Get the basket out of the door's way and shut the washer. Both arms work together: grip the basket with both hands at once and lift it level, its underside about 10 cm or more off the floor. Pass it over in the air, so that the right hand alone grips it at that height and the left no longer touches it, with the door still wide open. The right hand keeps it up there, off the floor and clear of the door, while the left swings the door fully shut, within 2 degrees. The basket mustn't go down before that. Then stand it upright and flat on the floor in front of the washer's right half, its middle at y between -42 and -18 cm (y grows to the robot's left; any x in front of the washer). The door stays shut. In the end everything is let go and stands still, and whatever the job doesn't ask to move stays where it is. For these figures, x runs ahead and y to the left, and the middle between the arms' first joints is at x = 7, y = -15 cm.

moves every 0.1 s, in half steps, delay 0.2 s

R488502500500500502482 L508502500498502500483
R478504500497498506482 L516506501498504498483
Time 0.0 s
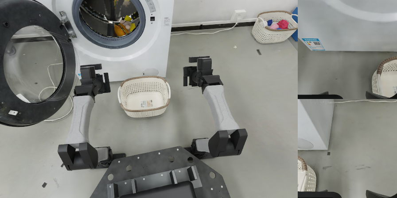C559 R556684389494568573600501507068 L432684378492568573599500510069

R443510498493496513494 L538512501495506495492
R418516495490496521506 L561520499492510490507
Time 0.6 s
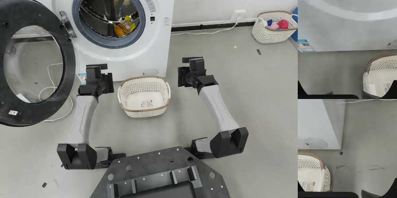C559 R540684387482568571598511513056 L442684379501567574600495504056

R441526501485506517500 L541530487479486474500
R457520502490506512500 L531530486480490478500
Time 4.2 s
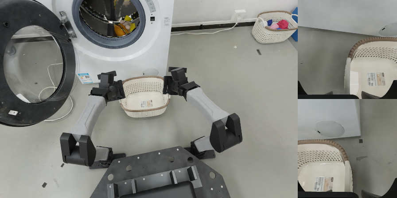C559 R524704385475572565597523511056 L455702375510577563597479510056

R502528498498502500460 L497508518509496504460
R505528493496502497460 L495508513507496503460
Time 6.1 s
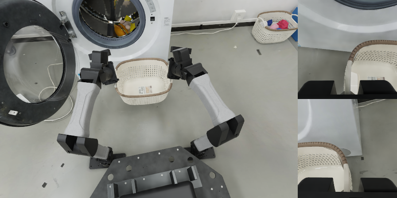C559 R523669390477567570597524509008 L455666379508573568597479512008

R501514474486494497492 L501496496
R502510480490494498492 L500492500
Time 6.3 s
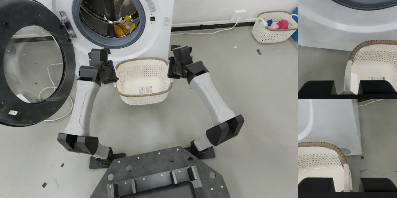C559 R524669389478569569597523508008 L455666378508575566597479512008

R501508482492494499492 L499490504506500503492
R501504484494494499492 L499488506507500503492
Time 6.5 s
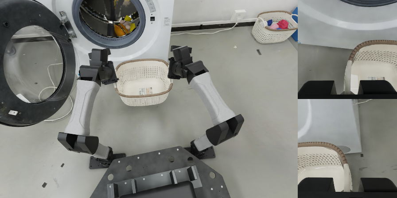C559 R524670388478570568597523508008 L455667378508576565597479512008

R501504484494494499492 L499488506507500503492
R501504484494494499492 L499488506508502501492
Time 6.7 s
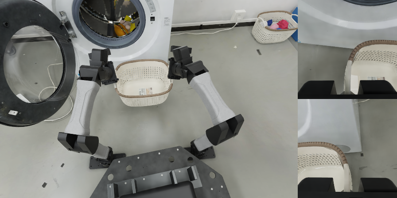C559 R524670388478570568597523508008 L455667377508576565597479512008

R501504486494494499492 L499488506508502501492
R501504486494494499492 L499488506508502501492
R501504486494494499492 L499488506507502503492
R501504486494494499492 L499488506507500503492
R501504486494494499492 L499488506507500503492
R501504486494494499492 L499488506508500501492
R500504488496496499492 L499486508508502501492
R500502492 L498484510510502502492
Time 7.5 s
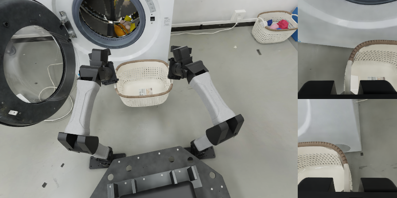C559 R524670388477571567597523508008 L455667377508576564597479512008

R500502492 L498484510510500502492
R500502492 L498484512510500502492
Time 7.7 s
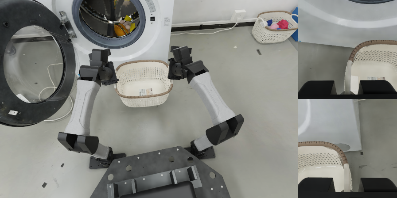C559 R524670387477571566597523508008 L455667377508576564597479512008

R499502494 L498484512510500502492
R499502494 L498484512510500502492
R499502494 L498484512510500502492
R499502494 L498484512510500502492
R499502494 L498484512510500502492
R499502494 L498484510510500502492
R499502494 L500484510510500502492
R499502494 L500484510510500502492
R497486504505500505492 L499492504504500501492
R493472515510504510492 L498500498500500502492
R493472515510504510492 L498500498500502502540
R491472515510504510492 L498498498500502502540
R492474513510502510492 L498500498500502502540
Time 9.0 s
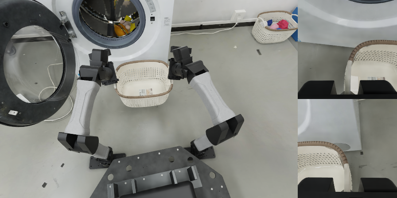C559 R524670387477572566597523509008 L455667377508576564597479512023

R491470517512504510492 L499504496500500502522
R490468519514504511492 L499508496
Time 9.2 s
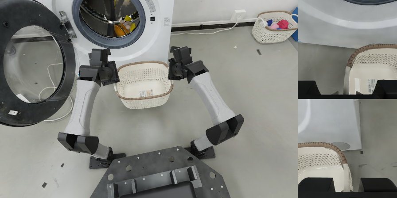C559 R524670386477572565597522509008 L455666377508576565597479512053

R490470519514506513492 L499508496
R490468521514506513492 L499508496
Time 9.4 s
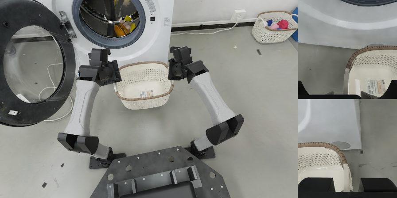C559 R524670386477572565597522510008 L455666377508576565597479512055

R490470521514506513492 L499508496
R490470519514506513492 L499508496
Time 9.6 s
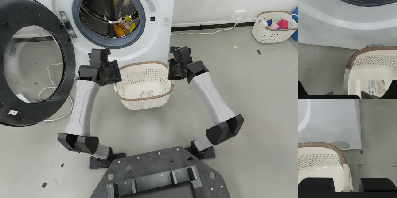C559 R524670386477572565597522510008 L455666377508576565597479512055

R490468519514506513492 L499500494500502502500
R490470521514506513492 L498492491502504500500
R490468521514506513492 L491464492511504498500
R490468521514506513492 L487434492519504497500
R490468521514506513492 L485388485534506494500
R490468521514506513492 L480356476542508492500
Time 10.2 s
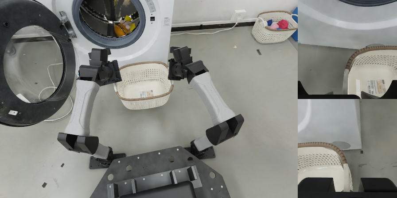C559 R524670386477572565597522510008 L455663378509574567597479510055

R492470519514506513492 L498366433539520485500
R494470519514506513492 L520390396530532479500
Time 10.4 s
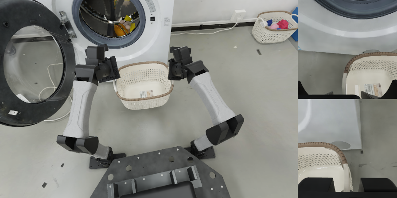C559 R524670386477572565597522510008 L453649378511562578597475506055

R517470515512506510492 L547464360509546475500
R541468512512506510492 L565522347491554472500
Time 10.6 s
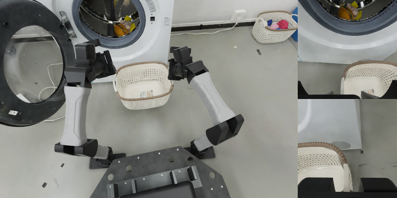C559 R524670386476572565597523510008 L454639371519551584595470497055

R572470505513506507492 L574594357471556472500
R593470495513504505492 L575634374459554470500
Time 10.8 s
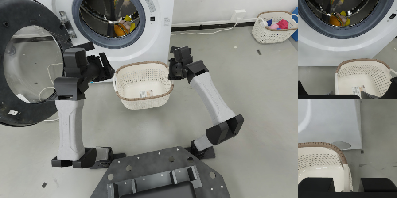C559 R527670388477572566597524508008 L457638359532547582592465485055

R603478483512498502492 L567656401451546468500
R604490477506494499492 L559660415450540464500
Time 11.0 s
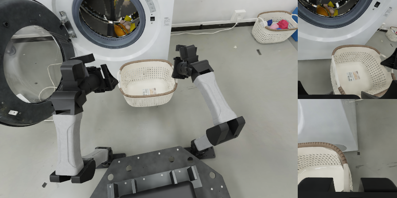C559 R534668388478570568597525506008 L461646352542551576589459478055

R607502471500492498492 L547658432450530460460
R606510467496490497492 L539654446453524457460
